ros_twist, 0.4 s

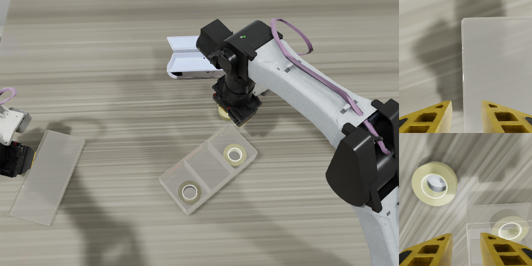R 373 -38 85, 0 0 -100, -81 -59 0, 24. L 298 431 67, 31 -10 -95, -28 -96 0, 25. Camera 39 51 766, 39 -2 -92, -4 -100 0

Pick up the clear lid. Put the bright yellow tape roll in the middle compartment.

right_twist: {linear: {x: 0.049, y: -0.009, z: -0.042}, angular: {x: -0.01, y: 0.00, z: 0.00}}
right_gripper: {position: 0.024}
left_twist: {linear: {x: 0.000, y: 0.000, z: 0.000}, angular: {x: 0.00, y: 0.00, z: 0.00}}
left_gripper: {position: 0.024}
